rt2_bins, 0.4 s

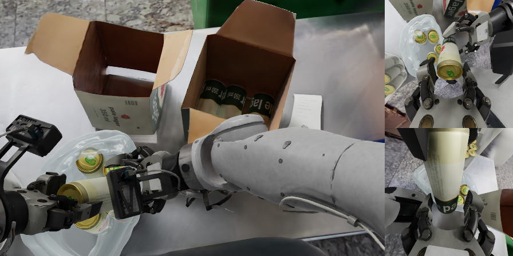R 331 120 257, -1 87 -49, 97 13 21, 77. L 303 168 328, 24 -47 -85, -46 -82 33, 61. Camera 180 7 912, 35 -4 -94, -12 -99 0

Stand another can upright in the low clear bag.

0 129 117 141 128 128 128 90 115 132 125 155 150 165 188
